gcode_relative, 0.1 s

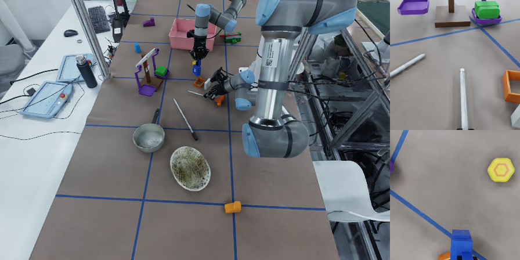R 394 -45 104, 6 24 -97, -84 -51 -18, 13. L 339 159 30, 66 -26 -71, -37 -93 0, 9. Camera 366 1136 1015, 2 -59 -81, -100 -4 0

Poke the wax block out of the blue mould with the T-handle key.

T1 G91 G1 X-1.9 Y11.8 Z0.1 A-1.8 B1.7 C-9.3 S0.0
T2 G91 G1 X0.0 Y0.0 Z0.0 A0.0 B0.0 C0.0 S24.1
